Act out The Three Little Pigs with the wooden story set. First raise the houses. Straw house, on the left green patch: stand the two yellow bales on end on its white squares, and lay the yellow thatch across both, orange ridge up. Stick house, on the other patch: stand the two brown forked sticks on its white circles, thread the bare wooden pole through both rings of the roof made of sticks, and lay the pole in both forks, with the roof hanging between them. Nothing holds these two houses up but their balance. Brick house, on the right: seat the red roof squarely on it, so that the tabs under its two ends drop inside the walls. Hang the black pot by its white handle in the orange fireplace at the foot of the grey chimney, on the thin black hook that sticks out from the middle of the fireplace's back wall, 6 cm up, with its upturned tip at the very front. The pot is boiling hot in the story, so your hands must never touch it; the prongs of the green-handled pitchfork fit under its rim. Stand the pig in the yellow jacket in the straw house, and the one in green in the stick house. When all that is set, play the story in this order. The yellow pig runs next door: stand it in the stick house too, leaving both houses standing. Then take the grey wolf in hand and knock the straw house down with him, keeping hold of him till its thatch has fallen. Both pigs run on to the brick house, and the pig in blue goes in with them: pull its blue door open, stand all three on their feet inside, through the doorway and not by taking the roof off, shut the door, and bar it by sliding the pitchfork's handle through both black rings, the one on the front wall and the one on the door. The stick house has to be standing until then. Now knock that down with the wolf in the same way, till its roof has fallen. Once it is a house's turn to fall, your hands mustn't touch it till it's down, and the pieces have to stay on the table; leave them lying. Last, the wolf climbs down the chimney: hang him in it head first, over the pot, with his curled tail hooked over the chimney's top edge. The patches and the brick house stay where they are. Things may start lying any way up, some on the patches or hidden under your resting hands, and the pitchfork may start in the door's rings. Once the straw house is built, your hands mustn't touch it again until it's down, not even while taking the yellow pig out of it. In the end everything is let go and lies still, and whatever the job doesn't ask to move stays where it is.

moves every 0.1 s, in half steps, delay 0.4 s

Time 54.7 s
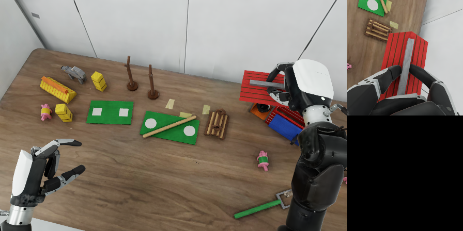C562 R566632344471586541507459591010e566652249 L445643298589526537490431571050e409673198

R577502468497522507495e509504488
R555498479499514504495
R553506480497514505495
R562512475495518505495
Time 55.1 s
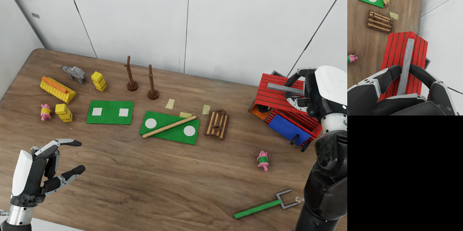C562 R576631340473586542516461591010e569652247 L445643298589526537490431571050e409673198

R575518470493522506495
R555512479495514503495
R552520484494514508495e500500500
R559528482491518512495e497500503
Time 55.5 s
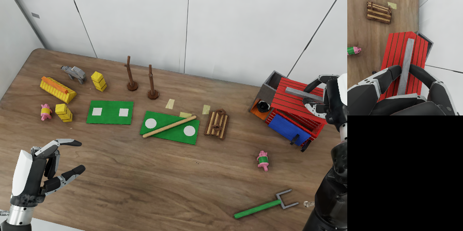C562 R588632335474586544528463589010e571653244 L445643298589526537490431571050e409673198

R567532480491520516495
R550538493493516524495
R540544503493514532495
R510546524495508522495
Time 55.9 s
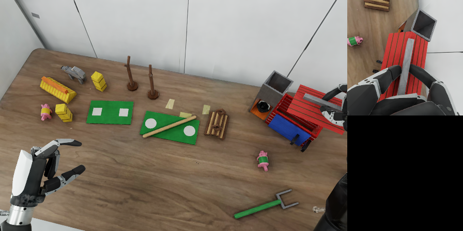C562 R599636332475587542538468587010e573653243 L445643298589526537490431571050e409673198

R483538541498504509495e458502532
R468530547e449504537
R461524544
R476512528
